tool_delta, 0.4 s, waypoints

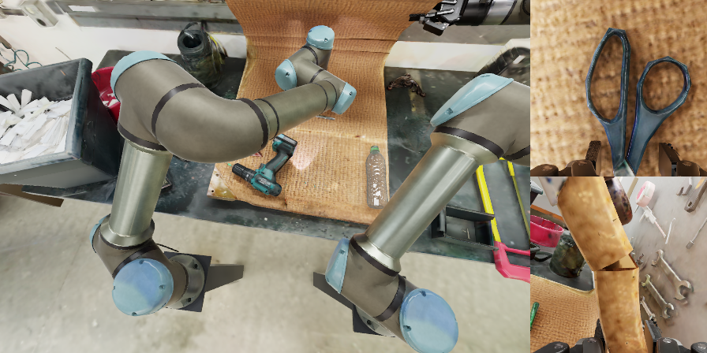R 451 444 735, -89 21 40, 29 -42 86, 32. L 132 715 583, 0 100 0, 33 0 94, 47. Camera 748, -5 92 38, 100 6 0

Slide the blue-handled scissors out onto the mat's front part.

R500500500500500500468 L500499496500500500458
